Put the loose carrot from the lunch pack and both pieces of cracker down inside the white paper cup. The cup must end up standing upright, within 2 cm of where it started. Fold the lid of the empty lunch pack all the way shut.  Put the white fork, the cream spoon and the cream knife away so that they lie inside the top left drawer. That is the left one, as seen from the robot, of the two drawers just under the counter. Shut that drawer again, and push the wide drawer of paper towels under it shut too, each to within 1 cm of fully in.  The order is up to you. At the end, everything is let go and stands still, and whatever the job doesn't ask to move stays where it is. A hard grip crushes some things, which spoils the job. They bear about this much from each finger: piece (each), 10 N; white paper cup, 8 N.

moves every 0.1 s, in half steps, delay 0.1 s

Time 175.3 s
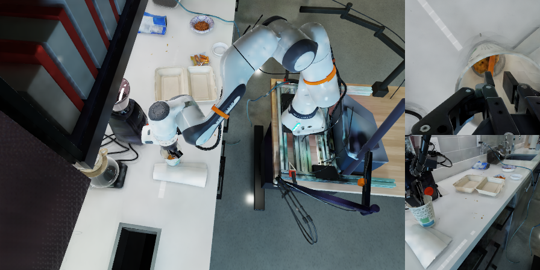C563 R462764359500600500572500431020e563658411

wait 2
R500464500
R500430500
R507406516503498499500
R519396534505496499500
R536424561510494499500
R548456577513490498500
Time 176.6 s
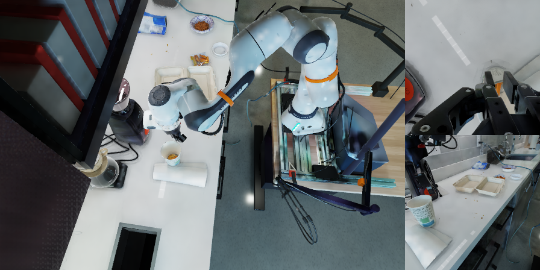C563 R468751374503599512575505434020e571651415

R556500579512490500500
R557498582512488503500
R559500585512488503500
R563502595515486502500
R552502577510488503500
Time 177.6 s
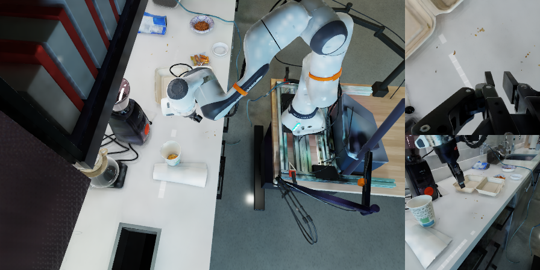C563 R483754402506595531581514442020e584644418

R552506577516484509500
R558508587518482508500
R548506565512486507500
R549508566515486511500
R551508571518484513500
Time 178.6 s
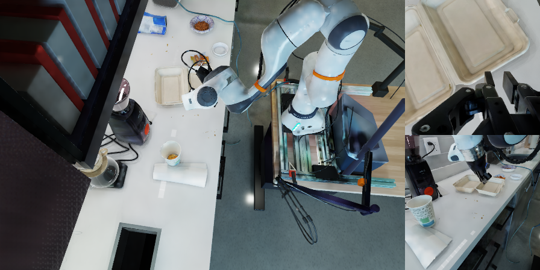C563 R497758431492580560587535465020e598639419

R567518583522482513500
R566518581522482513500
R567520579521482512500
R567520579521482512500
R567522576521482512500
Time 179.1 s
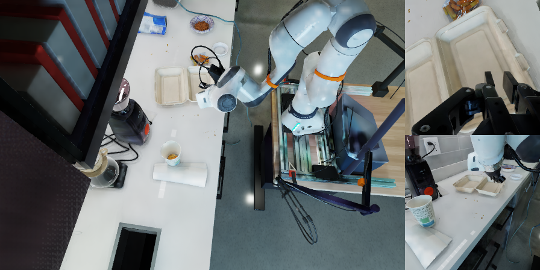C563 R504760448481565574587546483020e603638420

R566524573522482510500
R564526565520482509500
R560524556518484508500
R551518539511490504500
R542520531510492503500
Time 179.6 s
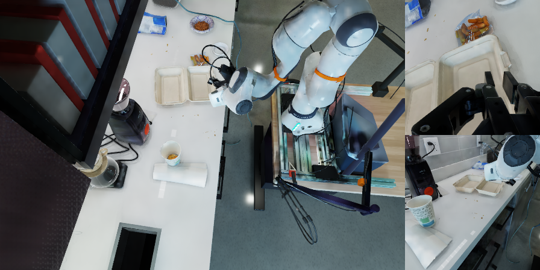C563 R510763461468550581585553501020e604638421

R533522526507494504500
R532526525507496504500
R530532524504498500500
R529534522503498499500
R527534521503498499500
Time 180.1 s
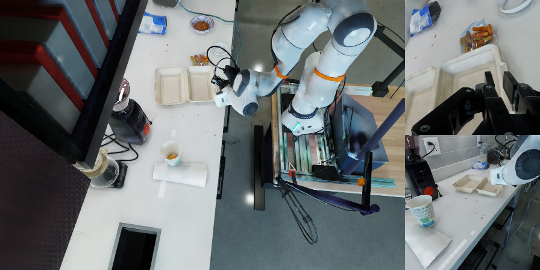C563 R511764464463543582583556508020e602638421

R527532521503500499500
R530532520503500499500
R529530517
R530526513
R529522510
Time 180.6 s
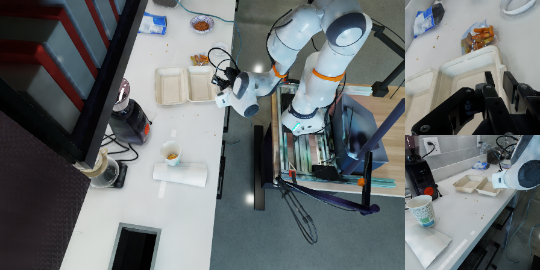C563 R511767467461540583581557511020e598639422

R528518507
R528516507
R528516507
R528516507
R525514505
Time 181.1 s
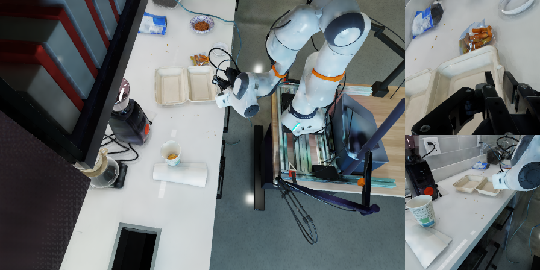C563 R513768468462540583582557510020e598639422

R518510501
R508506498
R501502494
R499500495
R497498494
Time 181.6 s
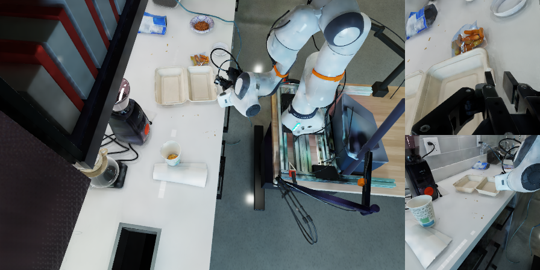C563 R515770468463541583583556509020e598639423

R499496495
R498496496
R497494498
R498494499
R500496500
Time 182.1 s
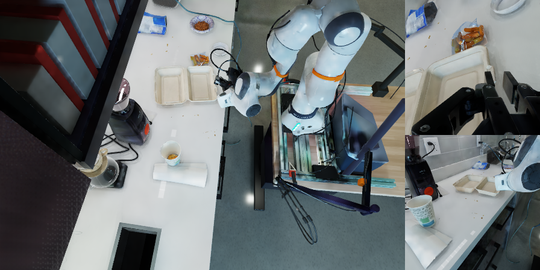C563 R515770468462542583582556509020e598639423

hold
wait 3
R492512490501502498500
R483522481
R483522481
R479532485501506498500
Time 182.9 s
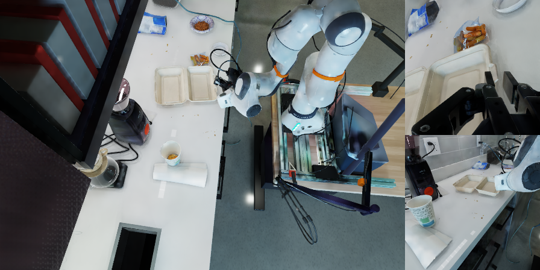C563 R514770466461542582582556511020e597639422

R476536490503508499500
R474538494503508499500
R474538497504508500500
R478536499504508500500
R478532499504506500500
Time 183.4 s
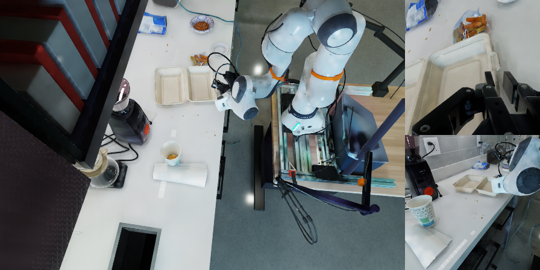C563 R511774465462543582583555510020e592641423

R480528498504506500500
R479526500503506502500
R479526500503506502500
R482522499503504502500
R484518500504504500500
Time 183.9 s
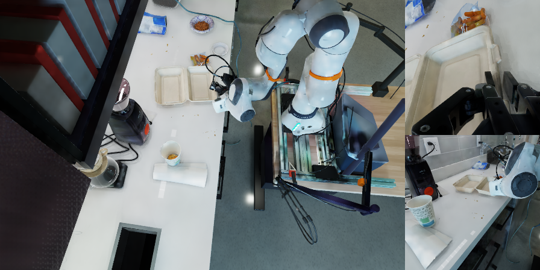C563 R510777464463543582583555509020e587642423

R488514500504504500500
R488510500505504503500
R490510501505504503500
R490510501505504503480
R491510499504502500480
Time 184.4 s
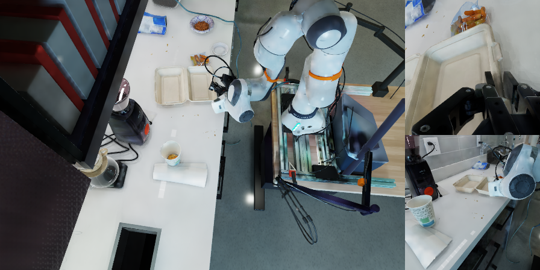C563 R509777465463542583583556508018e585643423

R494510499503502499484
R497506498500502500493
R501504498
R504504498
R505504499
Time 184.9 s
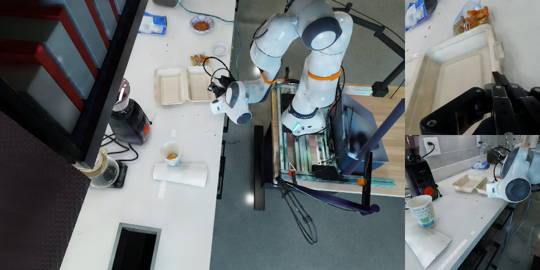C563 R507778465464540584582556509002e582644423

R505504499
R505504499
R505504499
R505504499
R505504499
R505504499
R505504499
R505504499
R505504499
R505504499
R505504499
R504504500
R504490500500500488498
R506474501501500475498
R506456501502500462498
R503438502503498455498
R495420504503496451498
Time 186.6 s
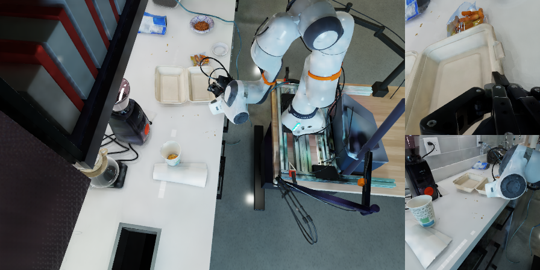C563 R509777464472545585590543507002e585643423

R490410506504494449498
R484406504505494447498
R479408504505494447498
R476408505506494446498
R474410505509494445498
